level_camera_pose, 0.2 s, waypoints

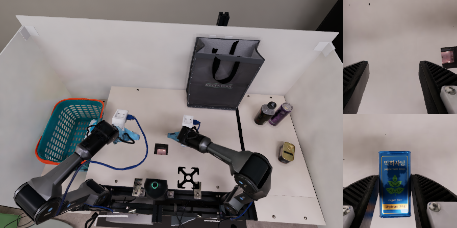R 95 862 400, 9 92 39, 99 -3 -16, 39. L -187 789 382, 7 91 41, 98 1 -19, 64. Camera 1084, 2 85 53, 100 -3 0
R524715350509592539599497484039 L453697346507591541598501481064

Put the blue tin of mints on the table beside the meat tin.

R524714349508592539599498484000
